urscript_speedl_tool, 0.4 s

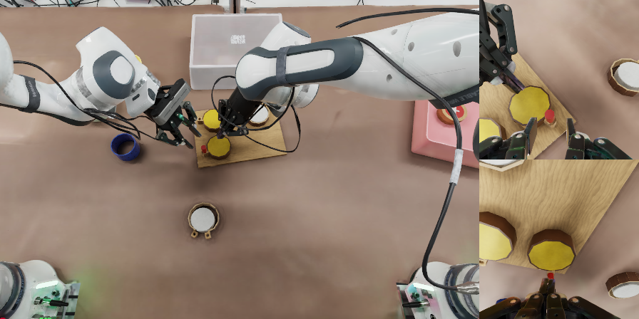R -56 770 387, -50 82 -29, 50 0 -86, 0. L -137 769 370, 55 77 -32, -50 0 -87, 34. Camera 867, 0 93 37, 100 0 0

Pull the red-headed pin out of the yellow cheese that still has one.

speedl(in_tool([0.000, 0.000, 0.000, 0.00, 0.00, 0.00]), a=5) # right
rq_move(254) # right
speedl(in_tool([0.001, 0.001, 0.001, 0.00, 0.00, 0.00]), a=5) # left
rq_move(151) # left
